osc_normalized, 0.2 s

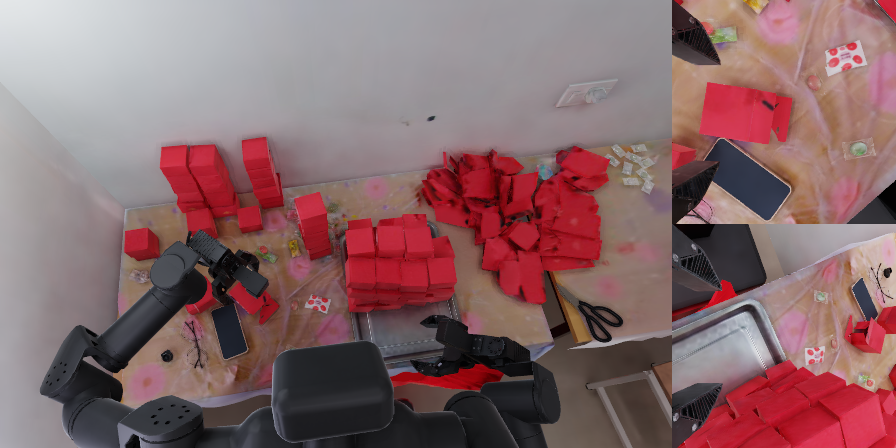R 222 -209 157, 25 59 -77, 93 -37 1, 90. L 391 228 129, -3 -7 -100, -80 59 -2, 94. Camera 32 -22 1245, 43 0 -90, -4 -100 -2

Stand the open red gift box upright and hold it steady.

[-0.002, 0.006, -0.001, 0.001, 0.009, 0.006, -0.67, 0.001, -0.013, -0.104, 0.041, -0.023, -0.162, -0.74]
